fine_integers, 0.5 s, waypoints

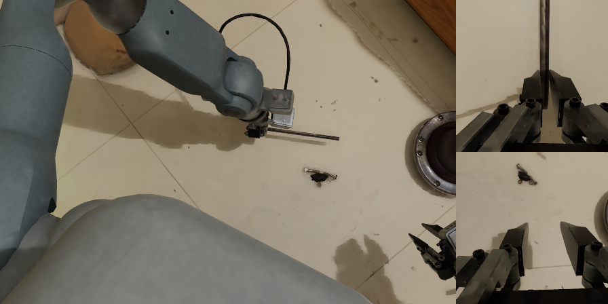R 280 -299 239, 25 46 -85, 89 -46 0, 32. L 365 53 76, 8 -23 -97, -95 -33 0, 9. Camera 103 15 1207, 15 8 -99, 45 -89 0
27951,-29944,23911,-23774,-14379,-6774,3158,36534,5293,7625,24325,-17352,2991,932

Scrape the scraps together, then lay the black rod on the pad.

27951,-29957,23929,-23776,-14386,-6778,3200,36569,5266,7791,24333,-17316,3026,0
